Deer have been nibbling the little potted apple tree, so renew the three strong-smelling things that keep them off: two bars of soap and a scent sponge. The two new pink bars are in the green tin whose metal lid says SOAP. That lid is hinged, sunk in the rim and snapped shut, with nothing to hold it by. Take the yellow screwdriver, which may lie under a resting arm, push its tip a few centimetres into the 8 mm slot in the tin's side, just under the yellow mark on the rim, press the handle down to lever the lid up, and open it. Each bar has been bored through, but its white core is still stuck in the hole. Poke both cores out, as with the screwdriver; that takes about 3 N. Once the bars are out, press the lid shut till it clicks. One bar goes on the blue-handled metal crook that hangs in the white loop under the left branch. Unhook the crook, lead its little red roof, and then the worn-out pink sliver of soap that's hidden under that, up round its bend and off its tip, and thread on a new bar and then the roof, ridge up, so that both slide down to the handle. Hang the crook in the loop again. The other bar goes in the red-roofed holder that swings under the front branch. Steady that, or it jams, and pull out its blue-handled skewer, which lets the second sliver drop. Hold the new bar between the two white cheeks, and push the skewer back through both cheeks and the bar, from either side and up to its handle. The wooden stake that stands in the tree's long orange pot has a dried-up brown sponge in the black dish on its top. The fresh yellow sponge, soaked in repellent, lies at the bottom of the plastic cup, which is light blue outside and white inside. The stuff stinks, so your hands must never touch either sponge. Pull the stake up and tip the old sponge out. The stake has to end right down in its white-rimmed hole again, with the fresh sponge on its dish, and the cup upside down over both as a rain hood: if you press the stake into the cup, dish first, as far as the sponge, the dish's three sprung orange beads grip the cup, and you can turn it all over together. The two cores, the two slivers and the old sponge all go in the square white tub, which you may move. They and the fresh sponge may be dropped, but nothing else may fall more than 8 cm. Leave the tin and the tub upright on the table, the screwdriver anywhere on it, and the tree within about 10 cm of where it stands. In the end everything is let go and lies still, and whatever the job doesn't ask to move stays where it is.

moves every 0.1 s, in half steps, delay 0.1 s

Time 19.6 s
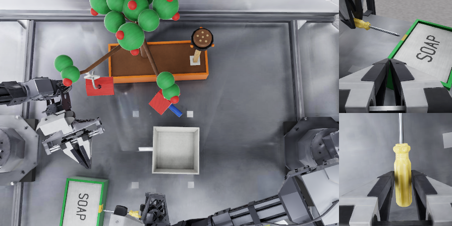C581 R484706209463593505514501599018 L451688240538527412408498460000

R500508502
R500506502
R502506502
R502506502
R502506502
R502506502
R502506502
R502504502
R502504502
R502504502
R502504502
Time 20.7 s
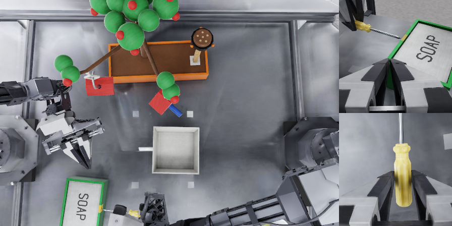C581 R483706209464593505514500599018 L451688240538527412408498460000

R500504504
R502502502
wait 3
R500506502500498496490
R498510502
R496506502
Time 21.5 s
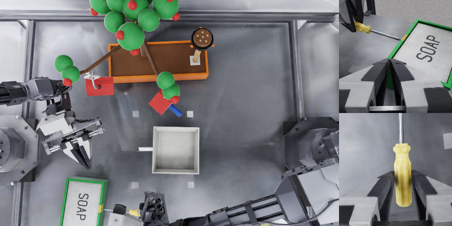C581 R484708210465594504513500599018 L451688240538527412408498460000

R496498500
R496494498
R496494498
R498496498
R498496498
R498496498
R498496498
R498496498
R498496498
R498496498
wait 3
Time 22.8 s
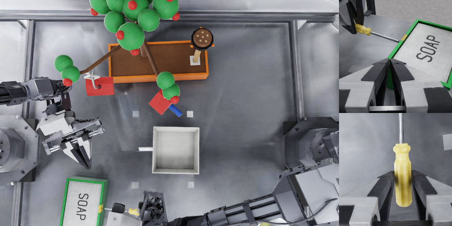C581 R483708210466594504513500599018 L451688240538527412408498460000

R490498501
R480498501
R470500506
R462502508
R460500506
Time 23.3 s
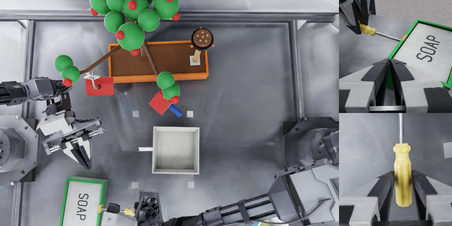C581 R480707210465594504513501599018 L451688240538527412408498460000

R460500506
R470506504502498506490
R480510503503500516490
R488514503503500522490
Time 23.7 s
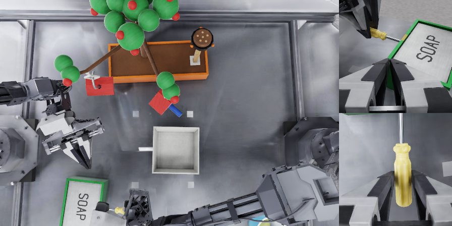C581 R474708211465594504513500599018 L451688240538527412408498460000

R498516500503500526490
R502510498503498528490
R502508498503498528490
R498504500503496522490
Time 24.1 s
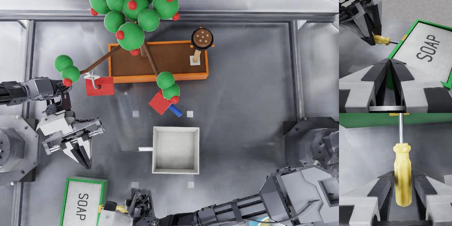C581 R471711212449586507514500599018 L451688240538527412408498460000

R492500500503496516490
R482492501502496504490
R472486503500498494490
R474490501500500502490
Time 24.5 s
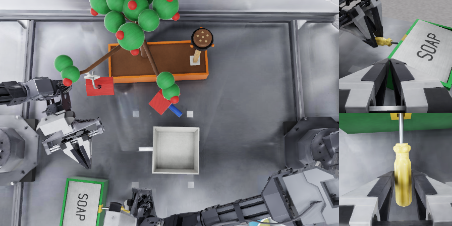C581 R469712211444583507512500599018 L451688240538527412408498460000

R480496503499502512490
R486500503501500520490 L506518492492504498500
R492502502503498520490 L509530486486508497500
R496502502503498516490 L511534483484508497500
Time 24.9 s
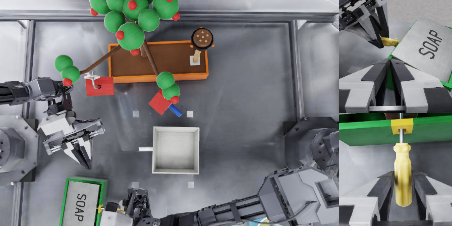C581 R466711212440580507514501599018 L451689240537526411408498461000

R500500504503498512490 L511530487486506497500
R502500504503498510490 L509526490488506497500
R502498504502498508490 L508522492492504494500
R502498504502498506490 L506518492494504496500
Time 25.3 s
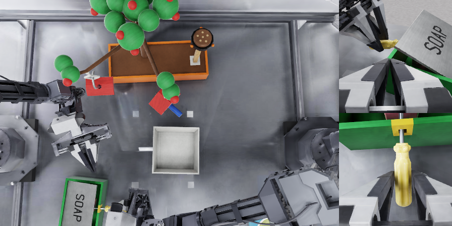C581 R465712212433574508513501599018 L453695237534517407406497465000

R502496502502498506490 L506516492494502496500
R502498504502498506490 L504516492494502496500
R502496504500498506490 L504516494494502496500
R502496502 L502512494494502498500
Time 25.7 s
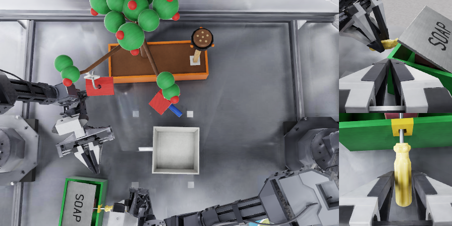C581 R465712212431572508513501599018 L454698236533514407406498466000

R504496504 L502508496
R504496502
R504496504
R504496502
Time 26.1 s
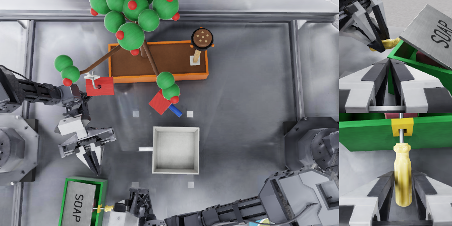C581 R465712212430571508512501599018 L455699236533511406406497467000

R504496504
R504496502
R504496502
R504496502
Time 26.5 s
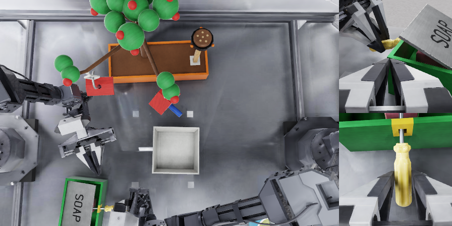C581 R465712212430571508512501599018 L455699236533511406406498467000

R504496502
R504496502
R504496504
R502496502
R502494504
R500494504
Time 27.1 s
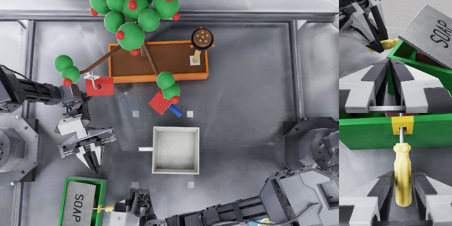C581 R465713212430571508512501599018 L454699235533511406406498467000

R500494502 L495498490
R500494502 L493496478500502498500
R500494502 L492496466
R500494502 L490496460
R500492502 L486492459
R500494502 L484488459
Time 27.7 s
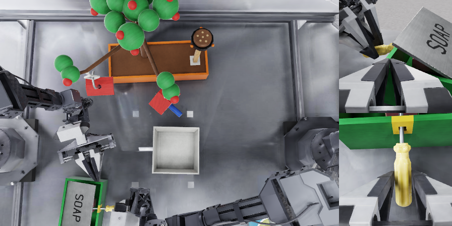C581 R465713212430571508512501599018 L454699230531510406405499468000

R500494502 L473470473
R498494502 L461450488
R498494502 L446442495
R498494502 L438442497
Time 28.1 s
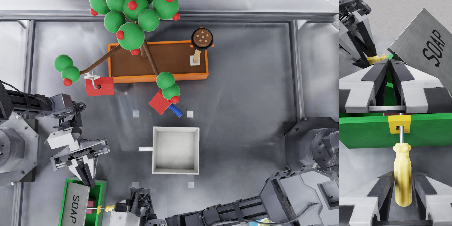C581 R465713212430571507511501599018 L450694227533511406406500467000

R498494502 L430454498
R498494502 L428464500
R498496502 L430476502
R498494502 L436484501
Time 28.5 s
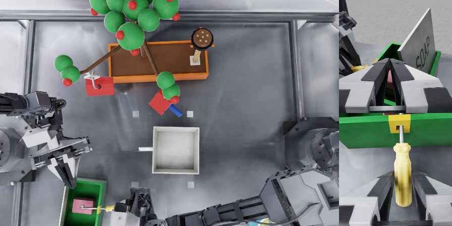C581 R465713212430571508511501599018 L440686228532511406405501467000

R498494502 L458492500
R498494502 L482498507
R498496502 L499500514
L507502520
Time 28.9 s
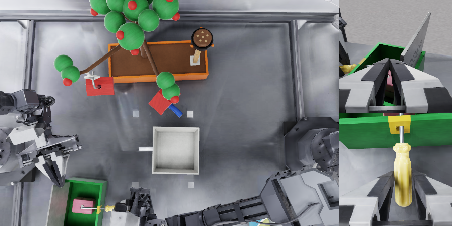C581 R465712212430571507512501599018 L434685229531511406405500468000

L513502523
L513502521
L513502519
L513502517
